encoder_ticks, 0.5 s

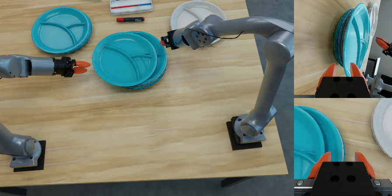R joints 38 103 -56 8 -7 22, 371 -153 121, 52 26 -81, 28 -95 -12, 42. L joints -10 98 -33 -9 -46 -41, 286 174 122, 23 -78 -58, 15 -56 81, 27. Camera -260 -26 999, 41 -2 -91, -10 -99 -2
2485,3220,1409,2137,1966,2296,42,1931,3163,1672,1949,1528,1577,27

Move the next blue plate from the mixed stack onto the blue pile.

2485,3220,1409,2137,1966,2296,42,1860,3228,1671,1840,1571,1504,12
